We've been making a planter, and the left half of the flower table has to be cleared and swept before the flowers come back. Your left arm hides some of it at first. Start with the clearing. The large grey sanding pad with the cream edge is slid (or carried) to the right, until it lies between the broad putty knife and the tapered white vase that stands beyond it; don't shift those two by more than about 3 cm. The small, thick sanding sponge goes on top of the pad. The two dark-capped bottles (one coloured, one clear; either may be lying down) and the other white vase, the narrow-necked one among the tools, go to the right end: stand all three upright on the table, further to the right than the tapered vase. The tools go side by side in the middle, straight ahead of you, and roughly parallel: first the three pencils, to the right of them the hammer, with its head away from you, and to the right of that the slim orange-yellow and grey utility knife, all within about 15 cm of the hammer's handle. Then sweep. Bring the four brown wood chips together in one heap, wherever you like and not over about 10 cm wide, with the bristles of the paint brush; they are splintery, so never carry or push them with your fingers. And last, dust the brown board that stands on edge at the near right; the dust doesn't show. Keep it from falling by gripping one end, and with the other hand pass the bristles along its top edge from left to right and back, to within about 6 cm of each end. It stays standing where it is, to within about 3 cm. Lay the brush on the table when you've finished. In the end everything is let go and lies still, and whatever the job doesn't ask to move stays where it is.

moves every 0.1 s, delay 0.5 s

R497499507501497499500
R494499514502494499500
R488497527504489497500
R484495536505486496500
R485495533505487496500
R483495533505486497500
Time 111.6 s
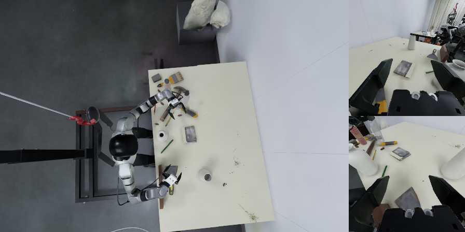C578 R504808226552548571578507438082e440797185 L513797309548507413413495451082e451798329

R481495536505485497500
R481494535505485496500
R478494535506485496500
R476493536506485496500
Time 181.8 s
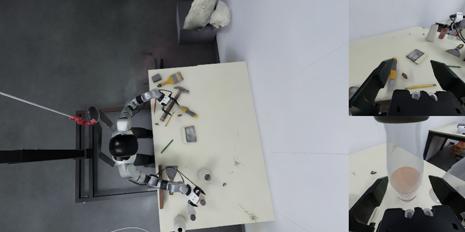C578 R546814173574536444439503421081e467800207 L506802321576524440438500421080e429803334

R500499501496499502500 L498505508501498503500
R500499501496499501500 L497505508501498503500
R500499501497499501500 L498505508501497503500
R500499501496499501500 L498505508501497503500
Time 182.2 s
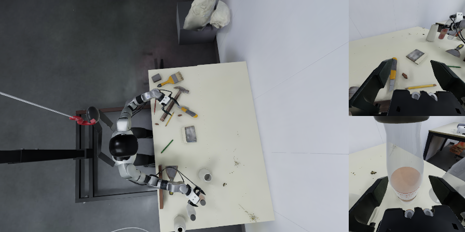C578 R546814173574537444439502421081e467800207 L506802321576524440438500421080e429803334

R500500501497499502500 L497505508501498503500
R500499501497499502500 L497505508500498503500
R500499501497499502500 L497505508500498503500
R500499501496499502500 L498505509501497503500
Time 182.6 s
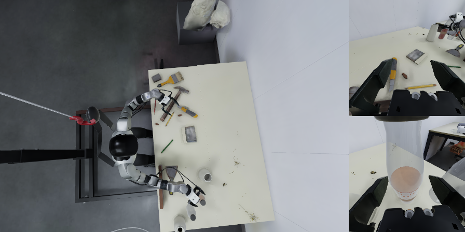C578 R546814173574536444439502421081e467800206 L506802321576524440438500421080e429803334

R496496504496499501500 L498505508501497503500
R493494507496499501500 L498505508501497503500
R486489513497498501500 L497505508501498503500
R481486517 L497505508500498503500
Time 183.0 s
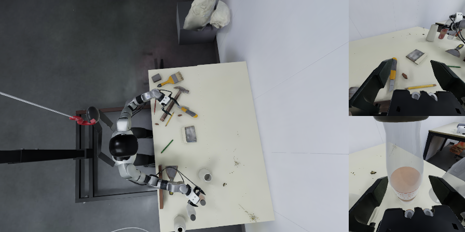C578 R546814173574537444439502421081e466800206 L506802321576524440438500421080e429803334

R476480521 L497505508500497503500
R475475523 L498505509501497503500
R480480518 L498505508501497503500
R487477512497499502500 L498505508501498503500
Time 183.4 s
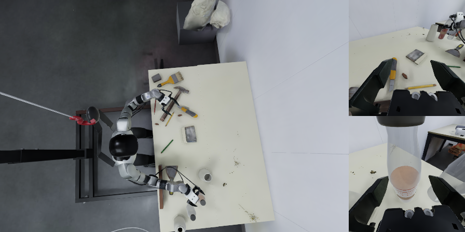C578 R543813175574536443439501421081e465802206 L506802321576524440438500421080e429803334

R491473507498500502500 L498504508501498503500
R496474508498498503500 L497505508501498503500
R498479507497497503500 L498505508501497503500
R503493519496493505500 L498505508501497503500
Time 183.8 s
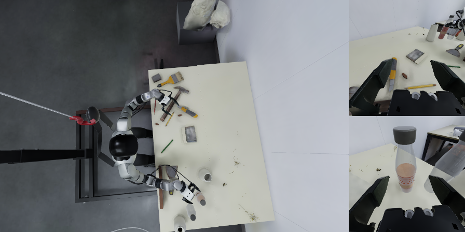C578 R535805181575535444439502420081e462805207 L506802321576524440438500421080e429803334

R508503532495489507500 L497505508501497503500
R511507539495487507500 L497505508500498503500
R511511542495486507490 L497505508500497503500
R510514542496486507490 L498505509500497503500
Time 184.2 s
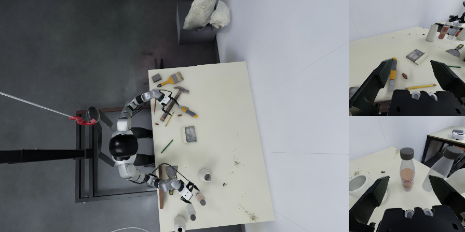C578 R534796183575536445440502420081e465803208 L506802321576524440438500421080e429803334

R509515543496487507495 L498505509500497503500
R507511533496490506500 L498505508500498503500
R505512532496490506500 L498505508500498503500
R505514536496489506500 L498505508501497503500
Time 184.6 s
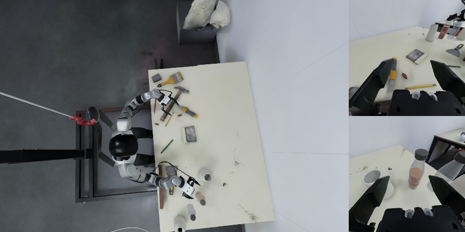C578 R537797194580539453450498413078e467802211 L506802321576524440438500421080e429803334

R506516542496487506500 L498505508501497503500
R504512533496490505500 L497505508501498503500
R503511531496491504500 L497505508501498503500
R502512536496490504500 L497505508501497503500
